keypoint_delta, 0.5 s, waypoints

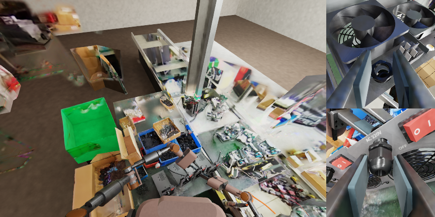R 296 1162 451, -69 41 60, 70 57 42, 23. L 256 1162 510, 70 67 -24, 69 -57 45, 20. Camera 1315, 0 71 70, 100 0 0

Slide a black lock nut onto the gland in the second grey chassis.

R499501500508507504493495496 L502501498496503499502497502
